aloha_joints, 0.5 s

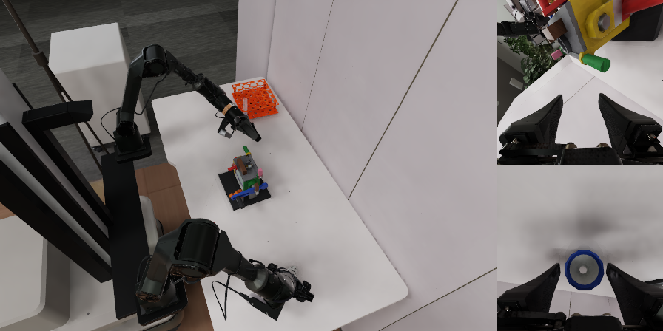R joints -30 111 -53 51 34 70, 353 -393 35, 37 30 -88, -63 78 0, 80. L joints -7 117 -63 79 -57 83, 432 79 167, 39 -86 -32, 41 48 -78, 60. Camera 134 -627 959, 22 58 -78, 93 -36 0
[-0.116, 2.035, -1.107, 1.387, -0.986, 1.451, 0.60, -0.525, 1.940, -0.928, 0.888, 0.597, 1.220, 0.80]

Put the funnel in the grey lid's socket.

[-0.116, 2.035, -1.107, 1.387, -0.986, 1.451, 0.61, -0.523, 1.940, -0.928, 0.888, 0.595, 1.220, 0.19]
